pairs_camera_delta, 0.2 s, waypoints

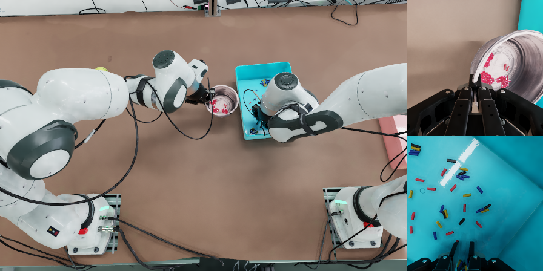R 248 -51 1100, 0 31 95, 65 72 -24, 19. L 12 -135 1043, 37 25 90, 93 -19 -32, 6. Camera 1069, -2 -30 -96

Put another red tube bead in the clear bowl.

R: position x=-8 y=-4 z=+15 rotation rx=+1.0 ry=+0.7 rz=-0.3 grip=-1 | L: rotation rx=+0.0 ry=+0.1 rz=+0.0 grip=-6
